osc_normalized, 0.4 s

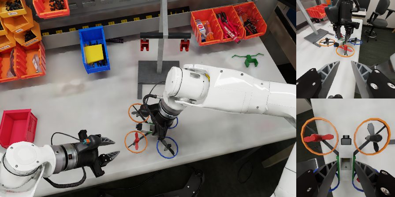R 384 -6 98, -1 30 -95, 96 -28 -9, 39. L 326 147 163, 18 -72 -67, -97 -26 1, 29. Camera 85 87 916, 46 -10 -88, -22 -98 0

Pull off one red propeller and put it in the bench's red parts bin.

[0.002, 0.011, -0.162, -0.338, -0.008, 0.069, 1.00, 0.000, 0.000, 0.000, 0.000, 0.000, 0.000, 0.29]
